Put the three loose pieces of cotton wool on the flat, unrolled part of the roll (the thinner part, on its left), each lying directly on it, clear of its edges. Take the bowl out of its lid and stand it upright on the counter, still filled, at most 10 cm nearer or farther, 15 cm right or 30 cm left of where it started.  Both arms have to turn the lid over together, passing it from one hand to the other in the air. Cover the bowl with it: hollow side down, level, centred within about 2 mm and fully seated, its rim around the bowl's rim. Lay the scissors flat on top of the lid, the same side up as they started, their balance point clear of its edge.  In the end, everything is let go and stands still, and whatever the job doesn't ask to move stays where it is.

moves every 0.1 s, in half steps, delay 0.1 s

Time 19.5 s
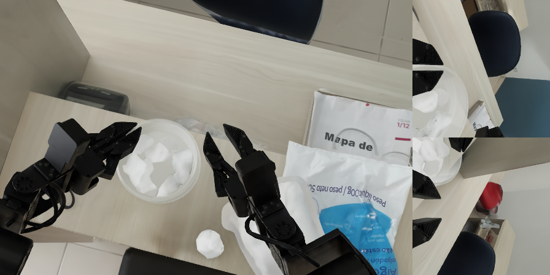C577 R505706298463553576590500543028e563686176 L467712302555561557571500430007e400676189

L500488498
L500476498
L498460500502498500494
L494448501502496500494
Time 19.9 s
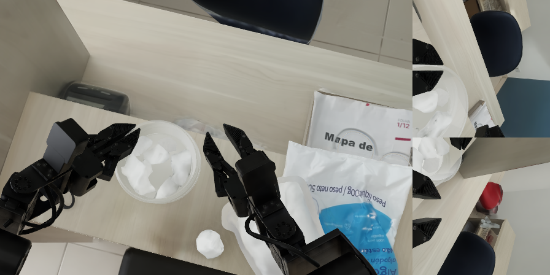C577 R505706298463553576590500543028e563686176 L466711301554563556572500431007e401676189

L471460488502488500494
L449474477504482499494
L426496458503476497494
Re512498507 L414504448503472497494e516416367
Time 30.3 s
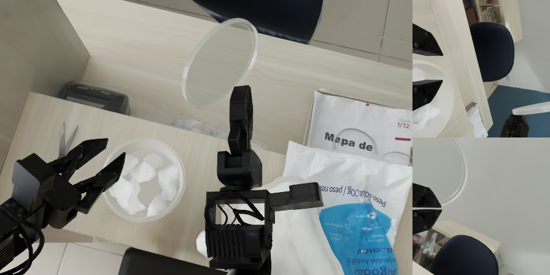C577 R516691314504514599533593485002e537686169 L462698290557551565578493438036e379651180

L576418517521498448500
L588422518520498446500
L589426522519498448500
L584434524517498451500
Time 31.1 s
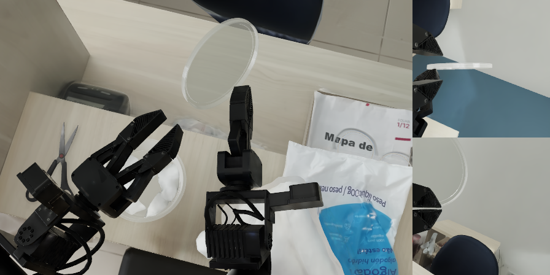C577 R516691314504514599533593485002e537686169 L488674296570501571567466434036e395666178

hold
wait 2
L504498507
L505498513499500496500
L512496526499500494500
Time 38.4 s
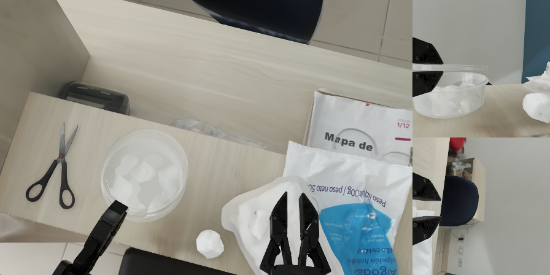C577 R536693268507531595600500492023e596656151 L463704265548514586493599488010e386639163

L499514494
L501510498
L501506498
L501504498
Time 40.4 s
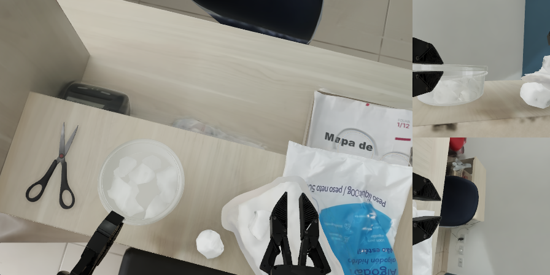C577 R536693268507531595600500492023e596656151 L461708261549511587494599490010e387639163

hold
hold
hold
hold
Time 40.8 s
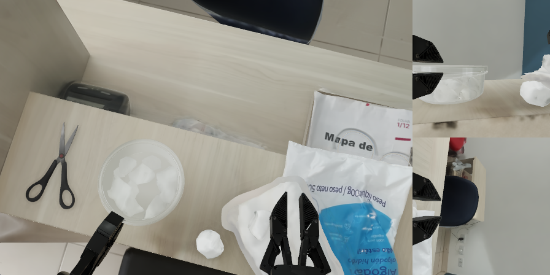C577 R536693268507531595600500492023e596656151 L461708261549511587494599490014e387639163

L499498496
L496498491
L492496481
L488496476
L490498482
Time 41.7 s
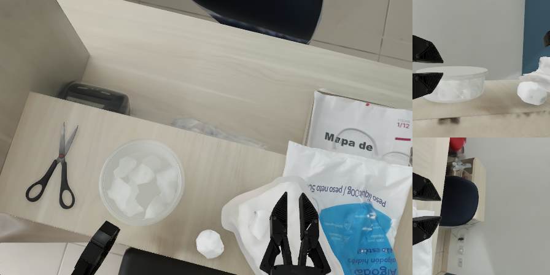C577 R536693268507531595600500492023e596656151 L459707257549511587494599490014e386636162

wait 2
R497502497500498498540 L493500504496498493538
R492502494498496499540 L487502507493494487538
R481506482494490499532 L478504513484488477529
R473506473492486500514 L470504519478482466511
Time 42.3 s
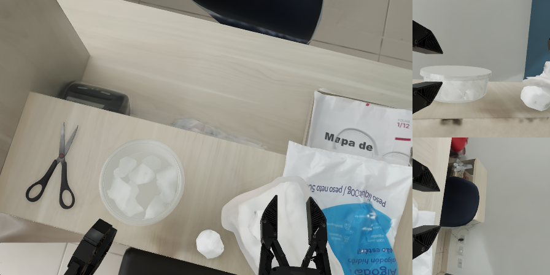C577 R535694267505532595600499494055e597654151 L457708258546512588502599485046e385635163

R462512462487482499500 L464500523477478462500
R455514455485478499500 L464502523474476461500
R449520450485476497500 L467502524472476459500
R449524450485476497500 L469502524472478459500
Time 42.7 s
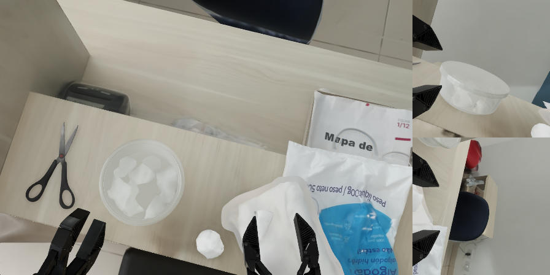C577 R527696259493540591600498508064e601650152 L449709263534518592534589470052e383634164

R448528453485476497500 L469502524474478461500
R447532457487476497500 L466502522474478461500
R446532463487474497500 L467500524476476458500
R449532467487474497500 L467500524478478458500
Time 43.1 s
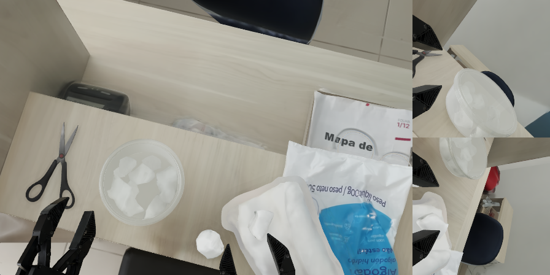C577 R516702249478550584596498526064e603648153 L441710268525528593565567463052e382632164

R456528477489478498500 L467500524479478456500
R459526483489480498500 L465502525479478456500
R467520489492484500500 L465502525479478456500
R474514494494488499500 L465500527481480455500
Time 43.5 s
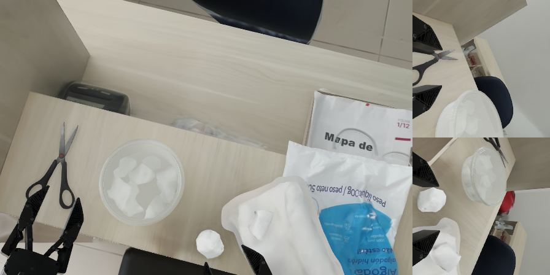C577 R507709244466557575591499542064e602650154 L434711273520537591588534467052e382631164

R483512496496494499500 L469500524485482460500
R488504501500496500500 L470502521486484466500
R494502501 L479500515489490478500
L488496511493494487500
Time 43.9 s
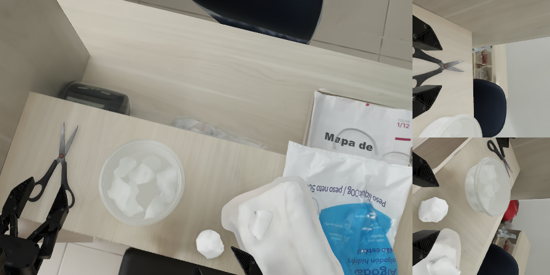C577 R504710243462559572588500547064e601652155 L427712277518543588598503478052e381631165

L497498503497498495500
hold
hold
hold
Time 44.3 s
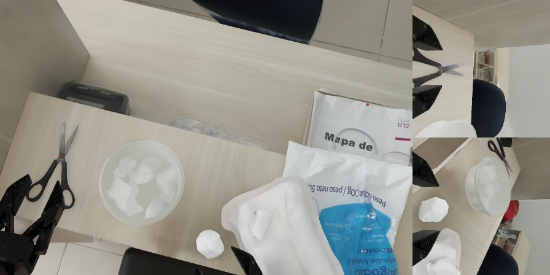C577 R504711243462559572588500547064e600653155 L426712278518544588598500479052e380630166

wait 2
R497506505 L502504508
R494512510 L503510514
R490528521 L507524529
R486538528 L510534541
R486538530 L509530545
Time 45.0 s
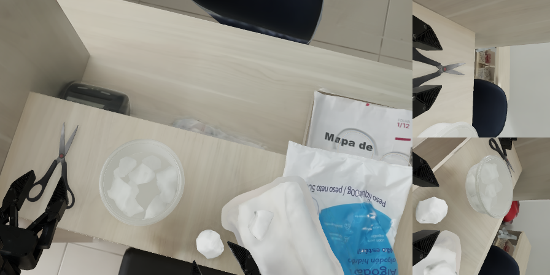C577 R502715245462559571588500547064e598656155 L427716281519544588598500479052e380634167

R488532527 L508526541
R492524520 L507518529
R495516514 L505512519
R499508506 L502506510
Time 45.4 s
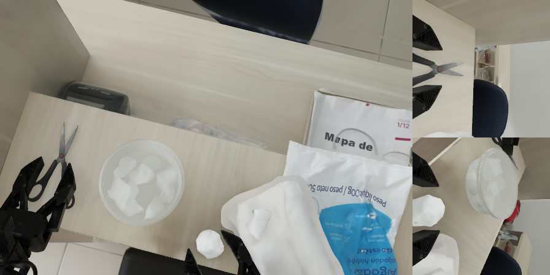C577 R500720250462559572588500547064e593662156 L429720288519544588598501479052e380642171

R502504501 L501504504
hold
hold
hold
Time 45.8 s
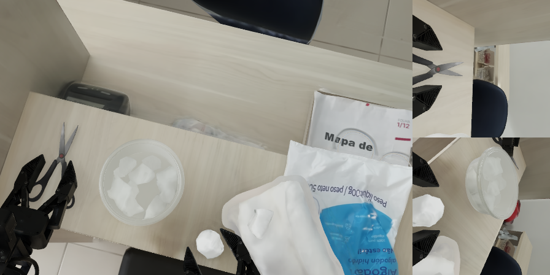C577 R500721250462559572588500547064e593663156 L429721288519544588598500479052e381644172

hold
hold
hold
hold
R500500500498500500460 L500500500500500500460
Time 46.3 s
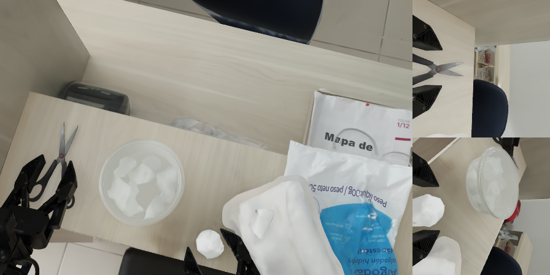C577 R500721250462559572588500547064e593663156 L429721288519544588598500479052e381644172

R500500500498500500460 L500500500500500500460
R499496504500502502460 L500500500500500500460
R499496502500500502474 L500502498500500500476
R500500500500500500475 L500502498500500500476
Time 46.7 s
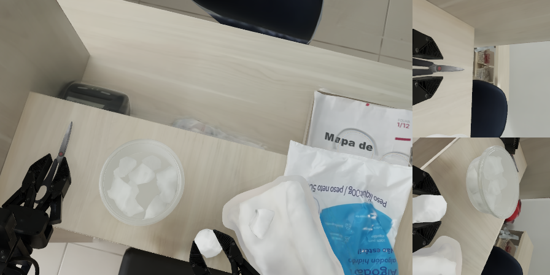C577 R500721251462559571588500547037e593663156 L429721289519543588598500479026e381644172

R500502500500500500475 L500502498500500500476
hold
R500486500 L500486498
R500470500 L500472500
R502452501 L512450497
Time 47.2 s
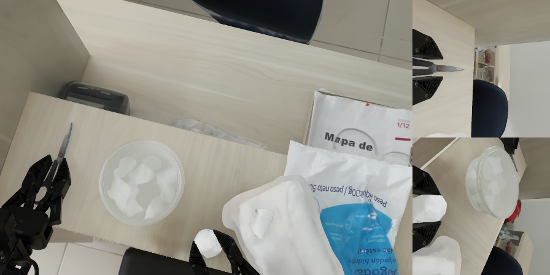C577 R500718251462559571588500547037e594662156 L429719288519544588598500479026e380642171

R506446499499500502490 L523438495
R534440496500506510490 L556434485
R562436492501514514490 L579434477500502500490
R578454482503528505490 L599444475
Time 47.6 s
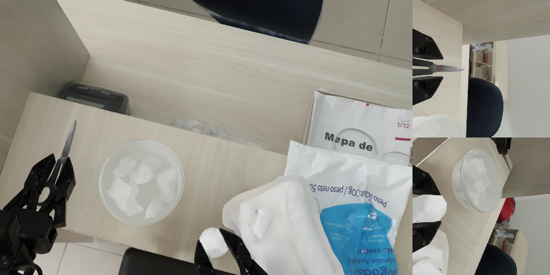C577 R506706250462556573591506542037e599655155 L438708285518545588598501479026e380639170

R578466476506538501490 L604452478
R569488470501540496490 L611464482
R567504470496540491490 L614470486503500495490
R553516481493528496490 L601484493505500495490
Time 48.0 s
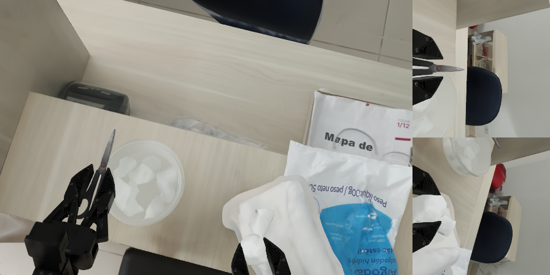C577 R523702247489554583599500513037e604644151 L459703279518546587598502478025e385647170

R544526488487516499490 L588494498504500493490
R532534497493506497490 L551512500
R510532500 L524520505
R503532497 L506520507
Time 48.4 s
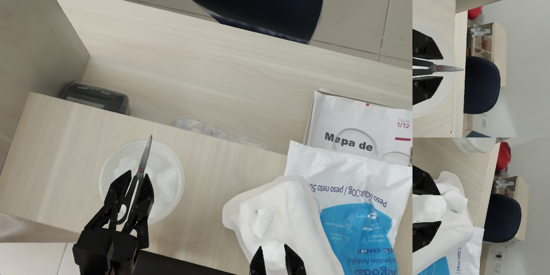C577 R529706246494558581600500507037e603643150 L470705278520545587598500478025e391656170

R500524498 L501514506
R500512500 L499502504
R500504500
hold
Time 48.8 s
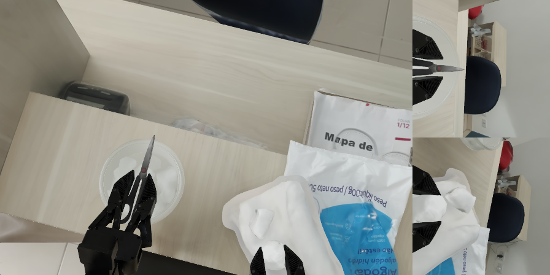C577 R529710246494559581600500507037e602645149 L471707279520544588598500478025e392658171

hold
R500502498498500500515 L500498502500498500520
R500502498498500500515 L500498502500498500520
R500498500500500500512 L500498502502500500517
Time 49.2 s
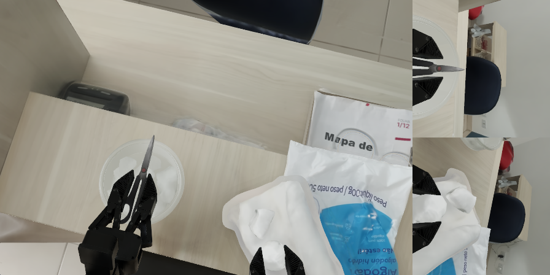C577 R529711245494559580600500507046e602645149 L471707279519544588598500479038e393658171

R500498502500500500505 L499498502502500500507
hold
hold
hold
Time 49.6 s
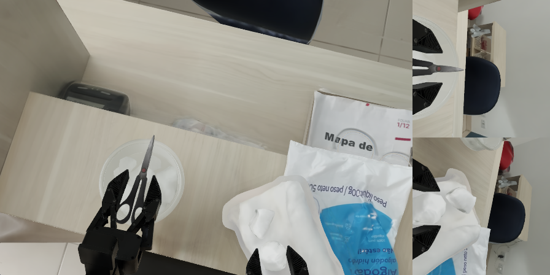C577 R529711246494559580600500507050e602644149 L471707279519543588598500479044e392658170

hold
R501484494 L500486498
R500470490 L499474496
R499460486500502500500 L496464493
R501454485502504500500 L496458491502502500500
R521452511510514498500 L484460491509504496500
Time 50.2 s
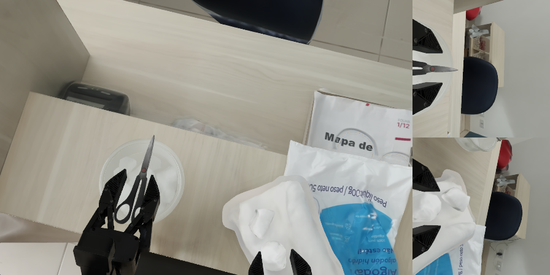C577 R530704244496558581600499505050e604642150 L471701278519543588598500479044e391655170

R541456536516522496500 L471466492515504492500
R564464563522524499500 L448474489520500497500
R579468582527522502500 L431472487523496501500
R580482578524518498500 L433484485519498502500
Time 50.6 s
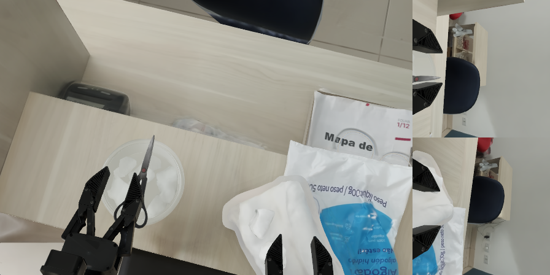C577 R540695253508548587600499491050e604642150 L463692278521529593598498479044e384647170

R569486568520514497500 L443492487515500501500
R550492546514510499500 L461498491509502502500
R532494530508508498500 L476500495504502501500
R515500513 L489500496
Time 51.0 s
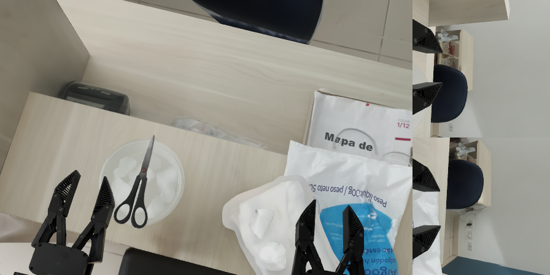C577 R552692265517537591598500482050e604644152 L453689277521519596598500479044e379639171

R505500505 L495504497
hold
hold
hold
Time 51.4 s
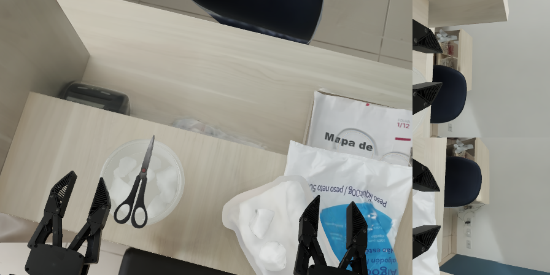C577 R553692266518536591598500480050e604645152 L452689276521519596598500479044e379638171

hold
hold
hold
hold
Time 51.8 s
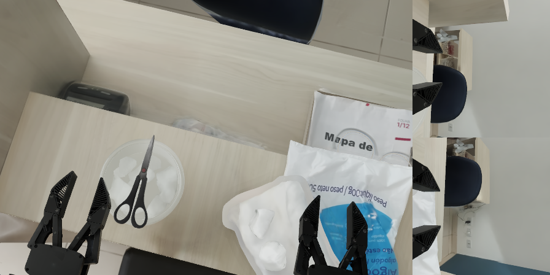C577 R553692266518536591598500480050e603645152 L452689276521519596598500479044e379638171

hold
hold
hold
hold
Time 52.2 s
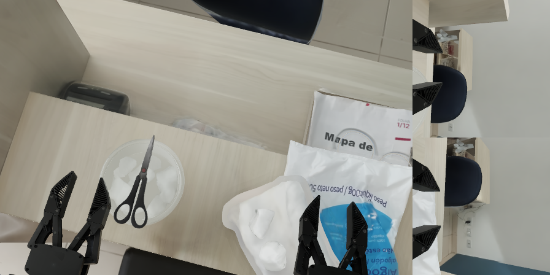C577 R553692266518536591598500480050e603645152 L452689276521519596598500479044e379638171

hold
hold
hold
hold
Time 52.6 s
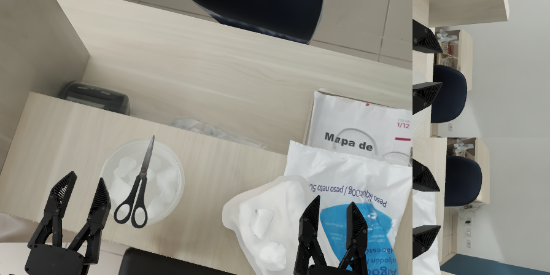C577 R553692266518536591598500480050e603645152 L452689276521519596598500479044e379638171

done
